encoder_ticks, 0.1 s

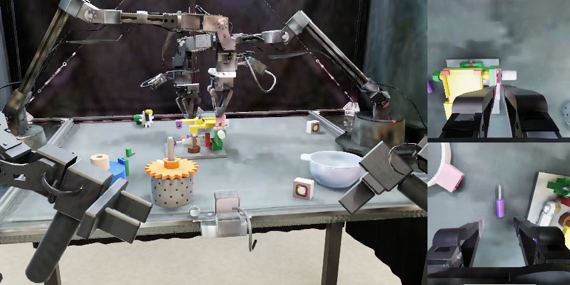R joints -25 47 -41 8 89 -35, 196 31 70, -16 -3 -99, -97 -17 16, 41. L joints 1 32 -28 -2 85 -1, 6 -33 123, -1 0 -100, -100 -3 1, 3. Camera -1022 106 369, 95 -11 -30, -12 -99 0
1767,2586,1578,2141,3063,1651,41,2058,2416,1733,2029,3021,2032,3

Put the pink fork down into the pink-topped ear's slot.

1767,2586,1578,2141,3063,1651,41,2058,2423,1735,2031,3023,2031,0
